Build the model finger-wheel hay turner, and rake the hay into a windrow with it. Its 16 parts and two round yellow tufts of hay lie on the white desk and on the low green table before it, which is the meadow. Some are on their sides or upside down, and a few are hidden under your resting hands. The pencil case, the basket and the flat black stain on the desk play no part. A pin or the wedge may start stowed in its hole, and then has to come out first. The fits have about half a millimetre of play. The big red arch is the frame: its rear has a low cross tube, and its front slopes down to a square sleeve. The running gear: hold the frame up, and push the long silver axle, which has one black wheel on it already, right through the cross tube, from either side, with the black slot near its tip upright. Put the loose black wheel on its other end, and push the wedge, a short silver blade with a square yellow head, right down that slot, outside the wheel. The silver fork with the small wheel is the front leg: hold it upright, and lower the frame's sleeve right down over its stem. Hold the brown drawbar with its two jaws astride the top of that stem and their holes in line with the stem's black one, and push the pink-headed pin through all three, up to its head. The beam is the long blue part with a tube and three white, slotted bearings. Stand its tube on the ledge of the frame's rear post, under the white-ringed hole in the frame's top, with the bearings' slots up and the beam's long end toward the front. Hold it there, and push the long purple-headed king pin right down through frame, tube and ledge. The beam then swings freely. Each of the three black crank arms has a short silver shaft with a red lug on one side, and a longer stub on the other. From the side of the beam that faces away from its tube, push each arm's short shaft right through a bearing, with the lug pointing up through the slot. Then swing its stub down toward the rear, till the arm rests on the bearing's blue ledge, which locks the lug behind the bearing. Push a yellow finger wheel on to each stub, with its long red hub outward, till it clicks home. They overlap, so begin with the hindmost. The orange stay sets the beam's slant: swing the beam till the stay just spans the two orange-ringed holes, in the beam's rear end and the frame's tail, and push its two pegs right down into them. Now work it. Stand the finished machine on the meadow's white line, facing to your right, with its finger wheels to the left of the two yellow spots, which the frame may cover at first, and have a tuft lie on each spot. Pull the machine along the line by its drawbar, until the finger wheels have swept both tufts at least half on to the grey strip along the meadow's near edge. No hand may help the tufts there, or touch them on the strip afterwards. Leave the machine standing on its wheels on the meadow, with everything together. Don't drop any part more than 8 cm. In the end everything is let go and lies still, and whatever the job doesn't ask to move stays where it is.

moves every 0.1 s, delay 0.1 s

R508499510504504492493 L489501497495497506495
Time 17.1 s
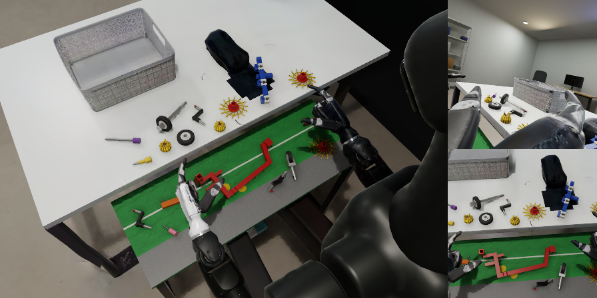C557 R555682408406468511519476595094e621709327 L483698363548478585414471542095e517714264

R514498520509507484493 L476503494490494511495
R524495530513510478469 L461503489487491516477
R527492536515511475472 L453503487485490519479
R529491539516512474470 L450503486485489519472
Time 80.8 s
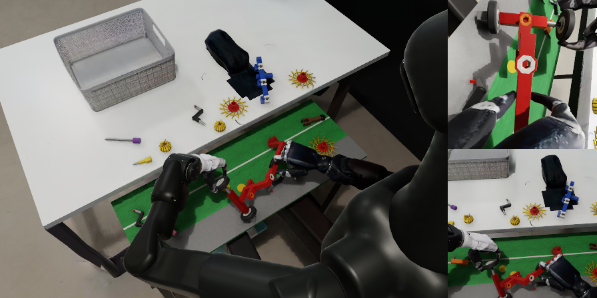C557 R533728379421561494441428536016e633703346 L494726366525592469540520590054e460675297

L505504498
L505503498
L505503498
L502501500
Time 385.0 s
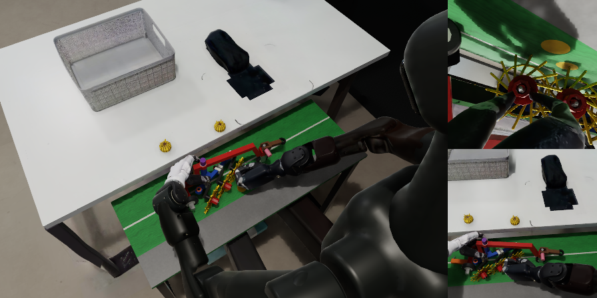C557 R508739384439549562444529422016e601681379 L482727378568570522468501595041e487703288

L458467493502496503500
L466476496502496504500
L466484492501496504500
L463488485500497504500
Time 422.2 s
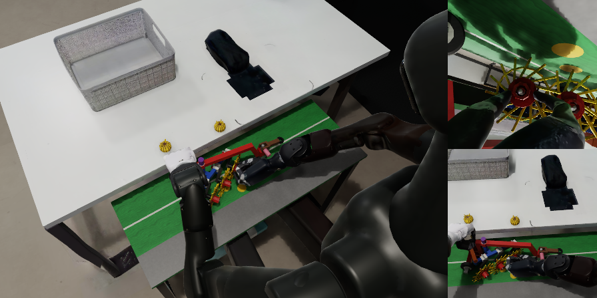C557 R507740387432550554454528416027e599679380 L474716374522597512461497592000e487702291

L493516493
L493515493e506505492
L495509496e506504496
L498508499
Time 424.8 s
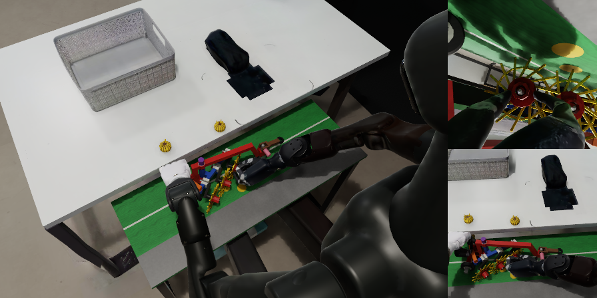C557 R507740387432550554454528416027e599679380 L470729372521597514461496592000e490705286

L501507497
L501507497
L501507497
L501507497
L501507497
L501507497
L501507497
L502507497
L501507497
L502507497
L502507497
L502507497
L502495497
L501482498
L484470498498501504514
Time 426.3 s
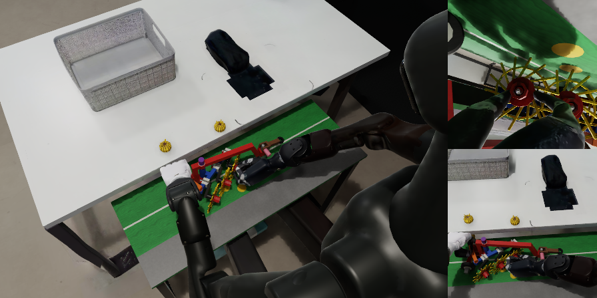C557 R507740387432550554454528416027e599679380 L472728370523597510461500592000e488704287

L467462500498501510509
L480460521497499512525
L504461543496499512523
L530462558499502509525
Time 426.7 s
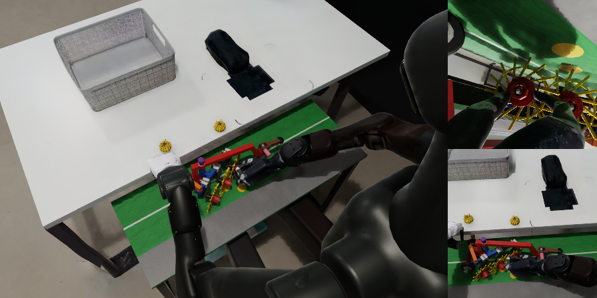C557 R507740387432550554454528416027e599679380 L463717373510599505460499592018e483699293

L535463559501502508517
L538481542499501505510
L543498528496501503505e539498536
L534512507496501501500e539510514
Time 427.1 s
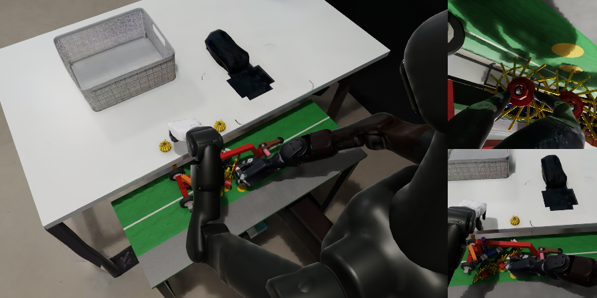C557 R507740387432550554454528416027e599679380 L475707392499600504460496592036e489693312

L528518492498501498500
L509513489
L502507493
L500501498
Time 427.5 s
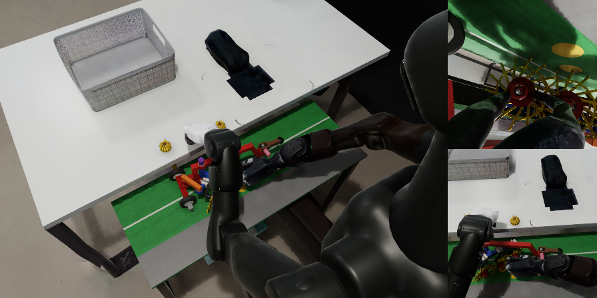C557 R507740387432550554454528416027e599679380 L484712391500600500462499592036e499697313

hold
hold
hold
L503502492
L508505485
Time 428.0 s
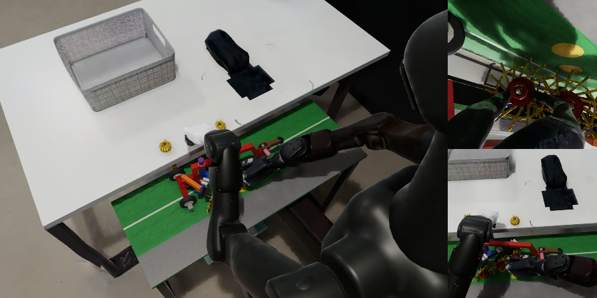C557 R507740387432550554454528416028e599679380 L484712390499600501461499592036e500698313

L511513484e539517492
L515519487499500496500
L509516491
L501512495
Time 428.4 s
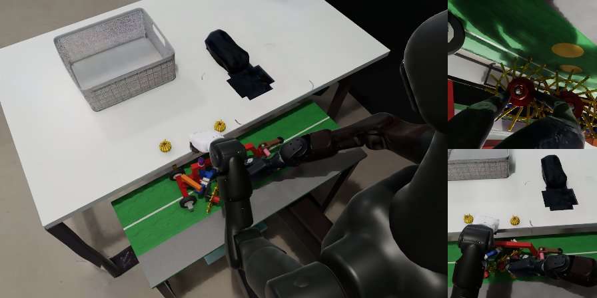C557 R507740387432550554454528416028e599679380 L488716386500600500461500592036e509702311

L500511498
L500510499
L500509499
L500509500
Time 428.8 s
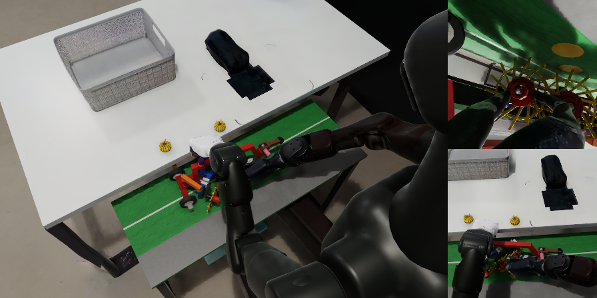C557 R507740387432550554454528416028e599679380 L487719385500600500461500592036e510704308

L500509500
L500509499
L501506499500500500461
L501503500500500500461e506501500
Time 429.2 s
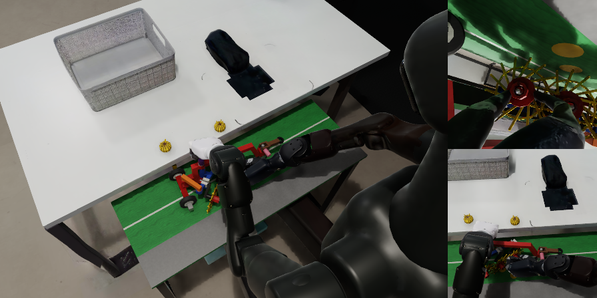C557 R507740387432550554454528416028e599679380 L487722385499600500461500592025e511704307

L501501501500500500489
L501501501500500500488
L500501500500500500488
hold
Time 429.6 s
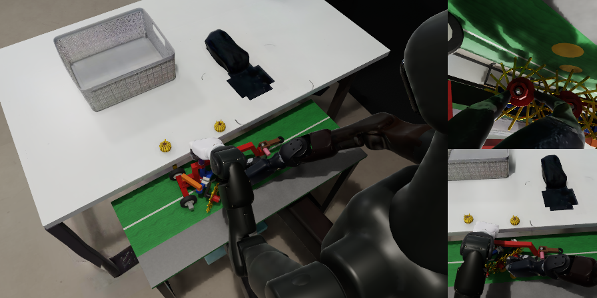C557 R507740387432550554454528416028e600679380 L487722385499600500461500592016e512704307

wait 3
R505496496
R510493493
R514492492
R517493494
R514486497499501500500
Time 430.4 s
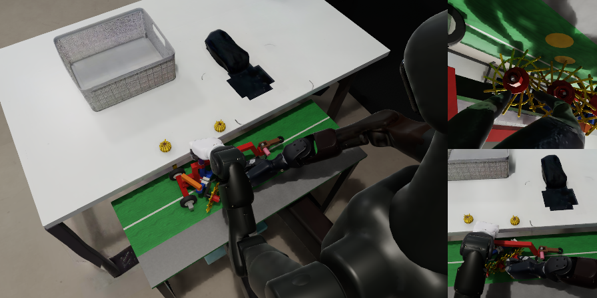C557 R509736384431549553454528416028e603677382 L487722385499600500461499592016e512704307

R512479500499502500500
R511463504498505500500
R511450506496507500500
R508442514495510501514
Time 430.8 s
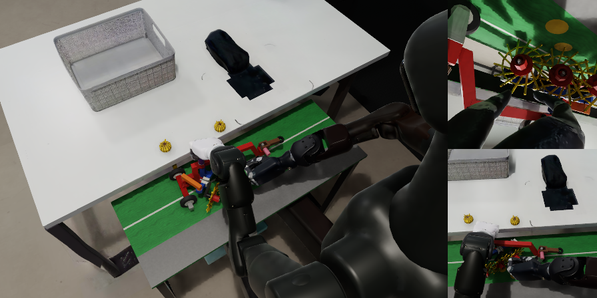C557 R513726382434552554450524417028e609673386 L487722385499600500461499592016e512704307

R505441522494513500514
R496449534491516500522e497464519 L501496500
R488457542489518501518e487463517 L500492500
R478472554491519501512 L496492497
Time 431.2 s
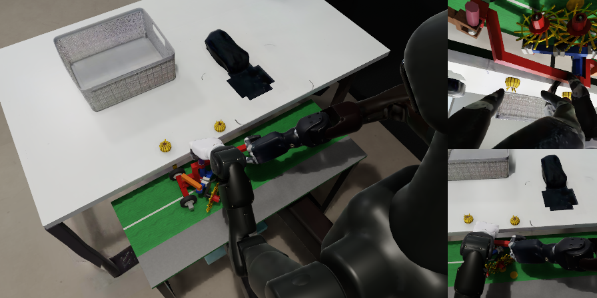C557 R513707389446562558434512426048e611664392 L487722385499600500461500592016e512704307

R471486558491518502507 L491494494500498500490
R473507546491513501505 L484495491501497500490
R475519532492509500500e465498494 L478495488501496500490
R480522521495505500500e469498493 L475495485501495500490
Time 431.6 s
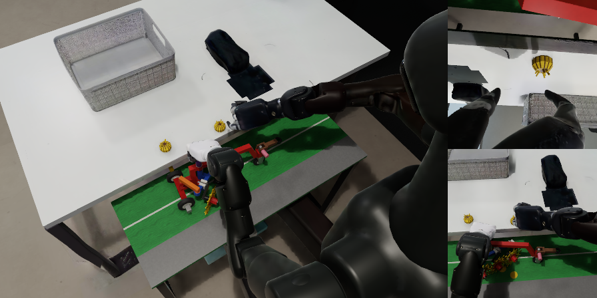C557 R506704411459569560418502442055e602658393 L484722382500600499460501592016e511705306

R481515517 L474495484501495500490e494502493
R487506508 L473495484501495500490e494502494
R493503499 L474495485501495500490
R497501497 L473495485501495501490
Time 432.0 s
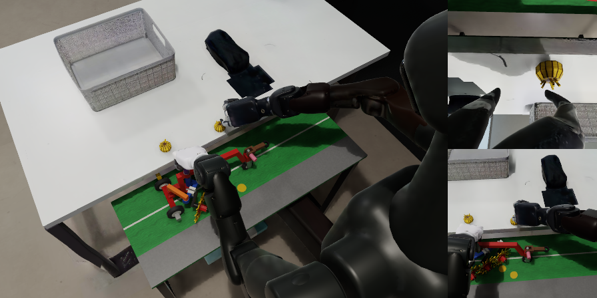C557 R501710417462571559416501445055e594658391 L475722376500600499455501589016e508706303

R498500498 L473495484501495501490
L476495486501495501490
Re498493502 L478495488501496501490
Re498493502 L483495491
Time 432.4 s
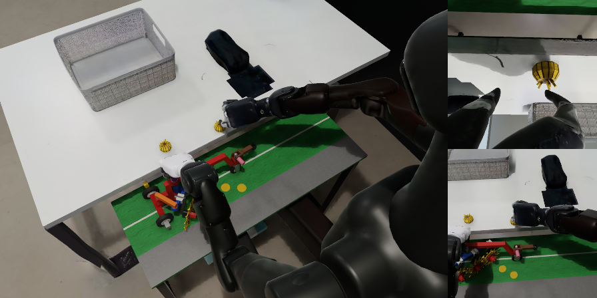C557 R501711416461571559417501445055e593658391 L466722370500600499450501586016e503706300

R499496502 L486495492501497500490
L491498496
R501502500 L495500499
R501502500 L497501500
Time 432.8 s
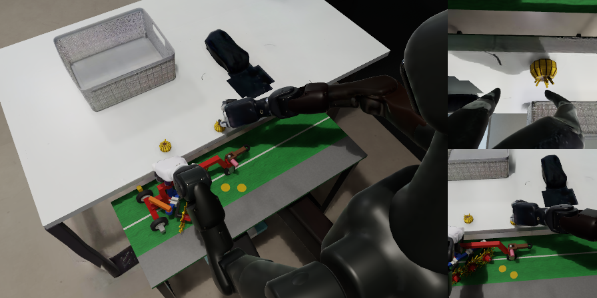C557 R500710417461570559417500444055e593657391 L463722369500600499448500586016e502706299

L498501500
hold
hold
hold
